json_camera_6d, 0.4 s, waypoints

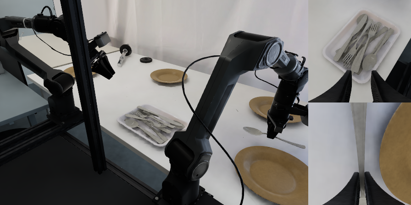R 403 108 723, -3 87 49, -43 43 -79, 6. L -164 -108 782, 67 68 29, -13 49 -86, 25. Camera 510, 0 -87 -49
{"right": {"position": [0.403, 0.108, 0.723], "rotation": [0.900, 0.235, -0.367, -0.435, 0.426, -0.793], "gripper": 0.006}, "left": {"position": [-0.164, -0.108, 0.782], "rotation": [0.728, -0.541, -0.421, -0.133, 0.491, -0.861], "gripper": 0.025}}

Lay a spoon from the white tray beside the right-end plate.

{"right": {"position": [0.440, 0.145, 0.719], "rotation": [0.756, 0.339, -0.560, -0.654, 0.356, -0.667], "gripper": 0.001}, "left": {"position": [-0.164, -0.108, 0.782], "rotation": [0.728, -0.541, -0.421, -0.133, 0.491, -0.861], "gripper": 0.025}}
